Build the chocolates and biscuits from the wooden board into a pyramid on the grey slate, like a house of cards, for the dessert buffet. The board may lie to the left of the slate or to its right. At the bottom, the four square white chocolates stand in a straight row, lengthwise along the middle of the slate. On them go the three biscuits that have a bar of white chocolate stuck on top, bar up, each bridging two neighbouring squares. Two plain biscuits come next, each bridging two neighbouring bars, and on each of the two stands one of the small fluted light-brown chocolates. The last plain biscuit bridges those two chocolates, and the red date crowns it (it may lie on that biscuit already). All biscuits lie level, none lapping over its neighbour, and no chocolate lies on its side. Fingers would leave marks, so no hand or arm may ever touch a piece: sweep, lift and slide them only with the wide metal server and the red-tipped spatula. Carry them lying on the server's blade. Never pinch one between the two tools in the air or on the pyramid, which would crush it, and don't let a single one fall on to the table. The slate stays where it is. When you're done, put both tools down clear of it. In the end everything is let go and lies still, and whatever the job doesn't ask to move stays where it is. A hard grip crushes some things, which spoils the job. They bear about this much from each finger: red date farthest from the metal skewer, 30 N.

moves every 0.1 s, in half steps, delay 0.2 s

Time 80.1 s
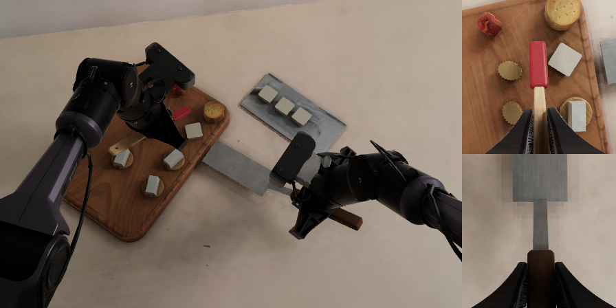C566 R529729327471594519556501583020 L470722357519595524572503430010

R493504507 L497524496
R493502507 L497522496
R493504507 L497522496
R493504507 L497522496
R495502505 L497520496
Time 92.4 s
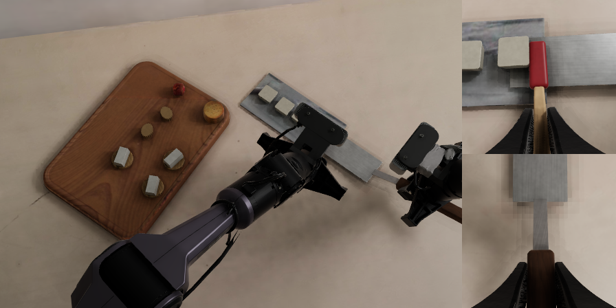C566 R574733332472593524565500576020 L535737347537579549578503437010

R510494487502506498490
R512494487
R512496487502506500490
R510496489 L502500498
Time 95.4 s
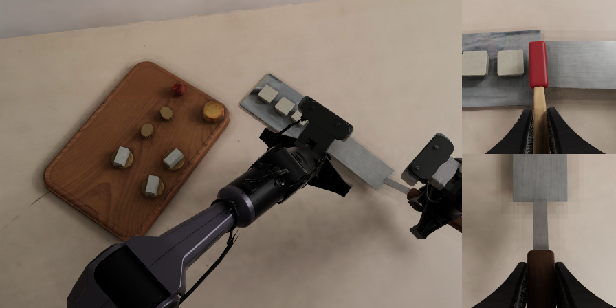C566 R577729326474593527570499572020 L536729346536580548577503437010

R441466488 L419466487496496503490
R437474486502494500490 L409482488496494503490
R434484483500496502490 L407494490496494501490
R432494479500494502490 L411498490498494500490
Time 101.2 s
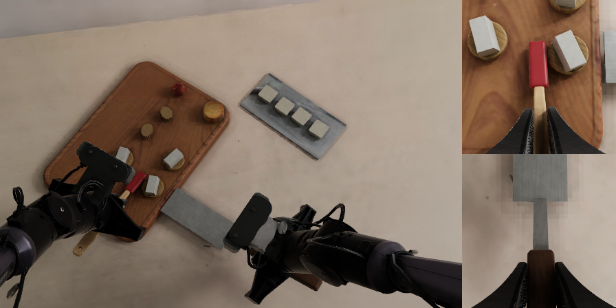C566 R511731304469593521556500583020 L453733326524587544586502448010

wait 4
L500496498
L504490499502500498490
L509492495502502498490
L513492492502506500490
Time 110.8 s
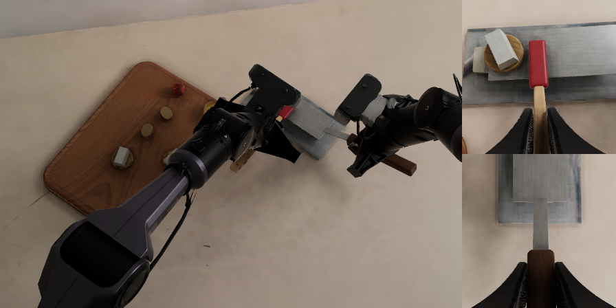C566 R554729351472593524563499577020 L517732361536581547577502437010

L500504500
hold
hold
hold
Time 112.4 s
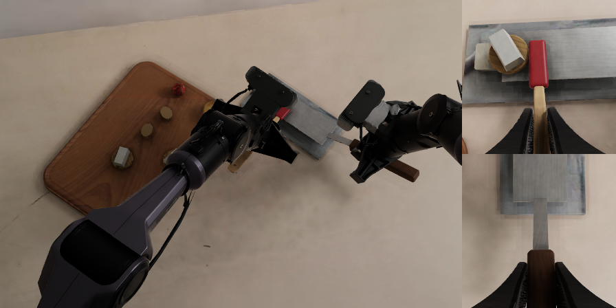C566 R556730349472593524564500577020 L517734361536580547578502437010

R511488491504504499490 L498496500
R511490491504504501490
R513490492
R513490492504504501490
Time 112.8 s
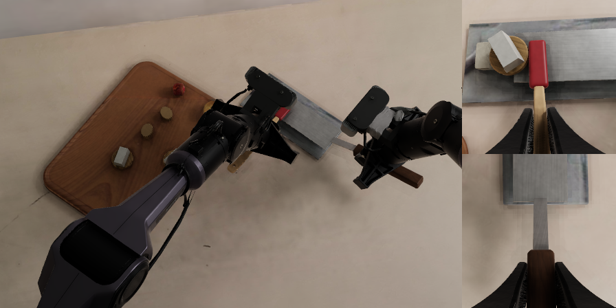C566 R557729346472593525565499576020 L516734362536580548578502437010

R513490492504504501490
R511490493 L502498498
R508490497 L504498497
R504490499 L507490495
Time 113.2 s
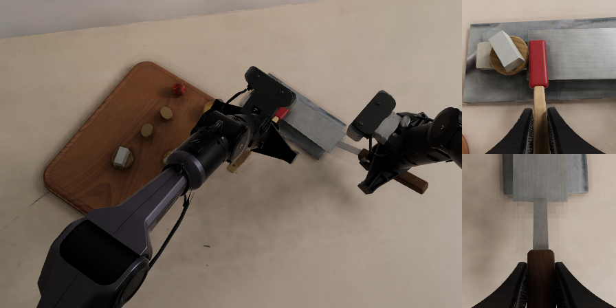C566 R559729344473593526567499575020 L516734362536580548578502437010

R504488499502502500490 L509484493498502500490
R502488500 L509482493
R502488500 L509478495
R502488498 L510476497
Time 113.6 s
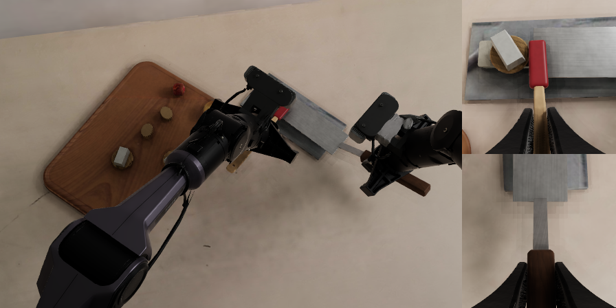C566 R559729344473593526567499574020 L516733361535581547578502438010

R504488499 L512472498
R504488497 L512470498
R503490496 L512472500
R503492494 L514476500
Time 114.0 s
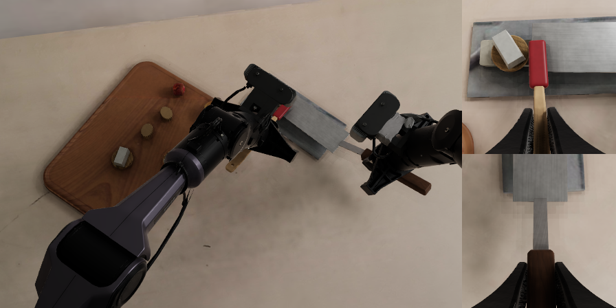C566 R560728344473592527567498574020 L515731360535582546578502438010

R501494494 L514482500
R501496494 L514484500
R501496494 L514486500
R501496494 L514486500
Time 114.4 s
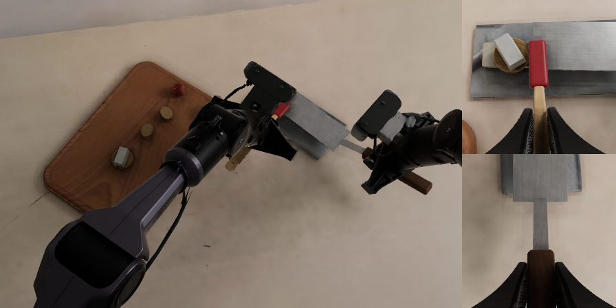C566 R560727344473592528567498574020 L515730360535582546578502438010

R501496494 L512488500
R501498496 L508492499
L504496501
hold
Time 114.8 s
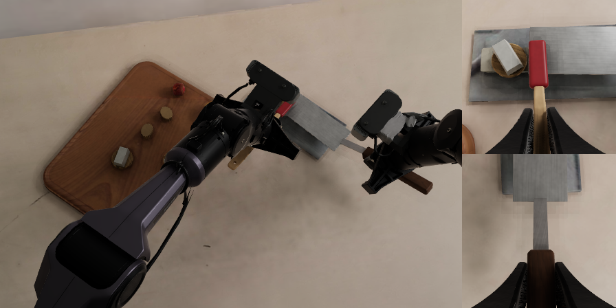C566 R560727344473592528567498574020 L517728361536581547578502437010

hold
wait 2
R500488500 L500486500
R500478500 L498472498
R487460492 L479450491
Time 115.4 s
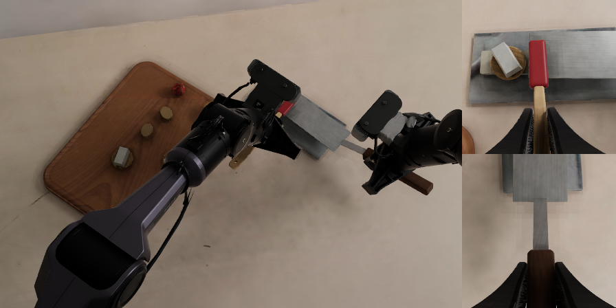C566 R560727344473592527568498574020 L517728361536581547578502437010

R476446487 L462432485500498502490
R460448479502496500490 L438442478497496504490
R447460473502494500490 L421462473495496505490
R443470470500494500490 L413482474495494505490
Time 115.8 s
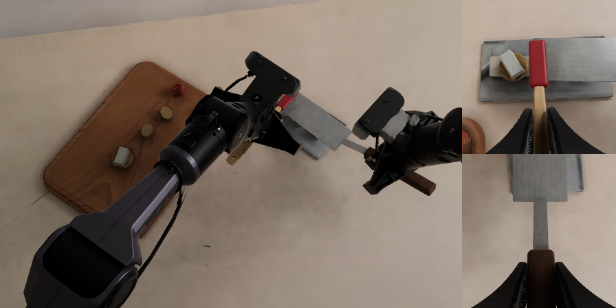C566 R557720341473593527568499574020 L514716358537580548578502437010

R442484468500494500490 L409498472493494505490
R443494462498494502490 L411504472496494503490
R443500460498494502490 L415506474498494502490
R443500462500494500490 L414506476498492500490
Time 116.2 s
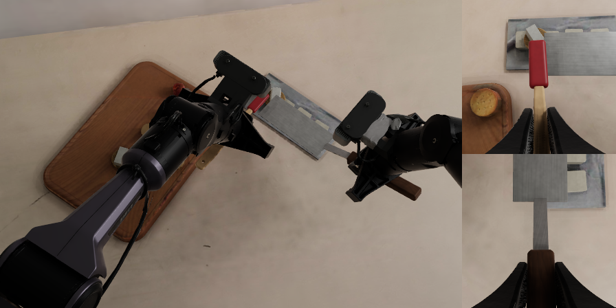C566 R548716335472593525565499576020 L500713353532583546579503439010

R440500464500494500490 L415506474498492500490
R442498468502494500490 L415506474498492500490
R441498470504494501490 L415506474498494502490
R439498470504494501490 L413506474498494502490
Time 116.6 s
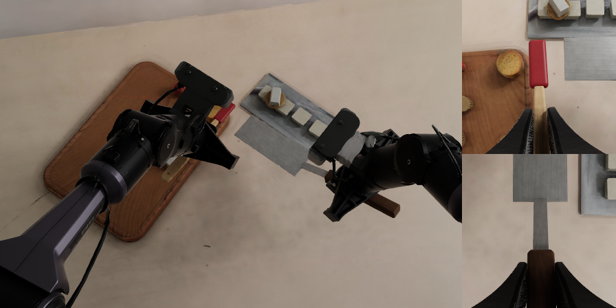C566 R539716328471593522562501579020 L486713348530583546581503442010

R441498470504496501490 L415506474496494501490
R443508472504496501490 L417518475496494501490
R443520472504496503490 L419532473496494499490
R445526474504496503490 L423540474498494500490
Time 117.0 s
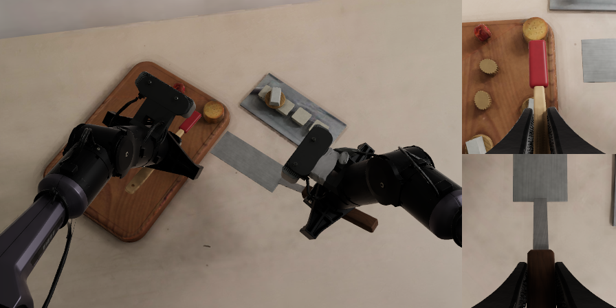C566 R530716322471593521559501580020 L473713344528584546583503444010

R458522482 L444532482
R471530492 L463536491500496500490
R480536497502498500490 L474540495
R482538500 L478544495
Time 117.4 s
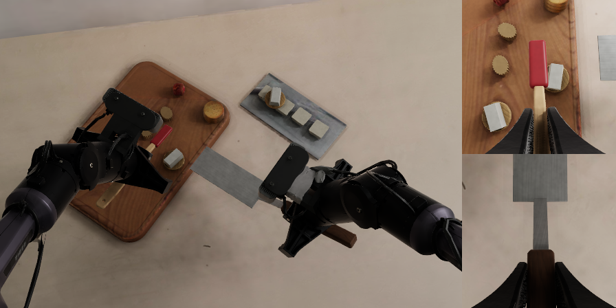C566 R523719317470593521558501581020 L463718340527585546584503445010

R484534498 L478546495
R484528498 L480544495496496501490
R486522500 L485540494496496501490
R488520502 L489536494496496501490
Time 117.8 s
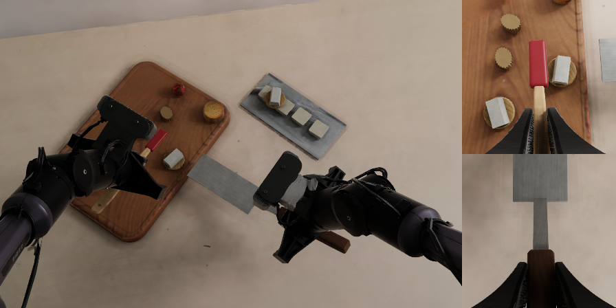C566 R522725317471593521557500582020 L461722340527584547583504445010

R490520503 L493536495496496499490
R492520503 L497536494496496499490
R492520501 L499534494
R492518501 L499534492
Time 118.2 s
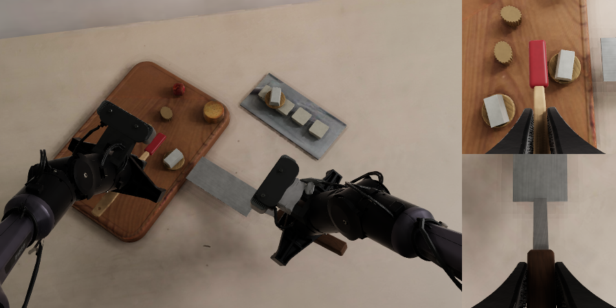C566 R522727317471593521558500582020 L461724340527584547584504446010

R492514501 L497530492
R492510501 L497524492
R492506501 L497522492
R492506503 L499520494
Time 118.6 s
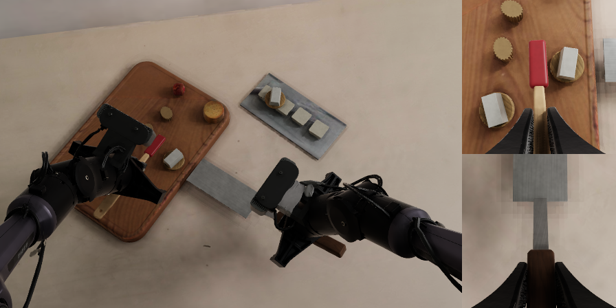C566 R522729317470593521558500582020 L461726340526584548585504447010

R492506503 L499520494
R494504501 L497520492
R496502501 L499516494
L499510496
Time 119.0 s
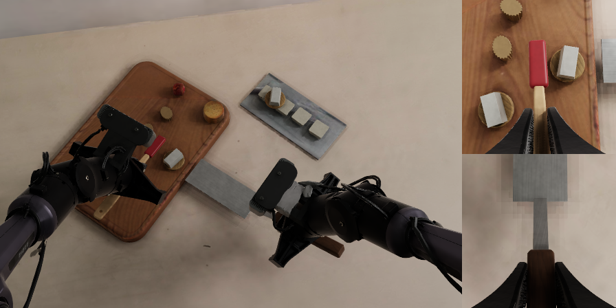C566 R521730317470593522558500582020 L461727340526584547585503447010

L500506498
hold
hold
hold
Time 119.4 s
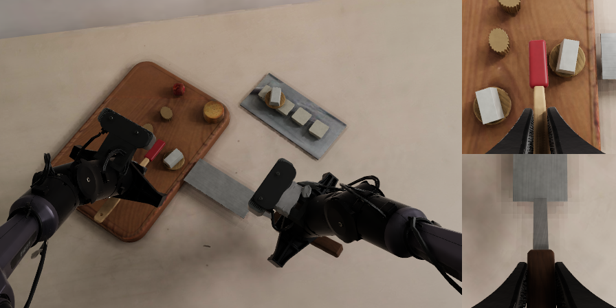C566 R521730317470593522558500582020 L461729339526585546585503448010

hold
L500502500
R500500498500498500490 L500506500
R498502498 L498514500
R498504498 L498520500
R498506498 L498524500
R498506498 L498524502
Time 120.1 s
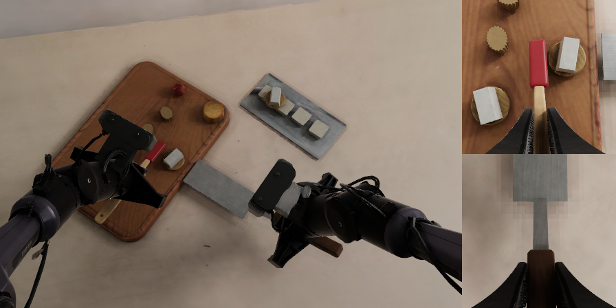C566 R520730317470593522557500582020 L461731339526585546585503447010

R498506500 L498520502
L498514502
L498508502
hold
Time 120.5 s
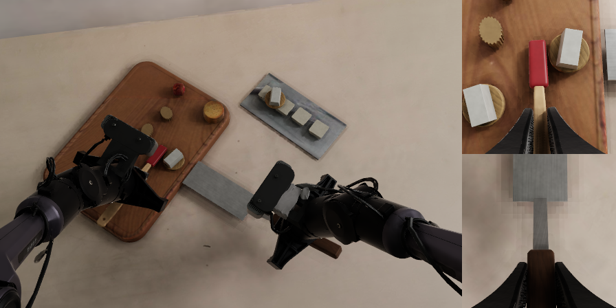C566 R520731317470593521557500582020 L461734339526585546585503447010

hold
hold
hold
hold
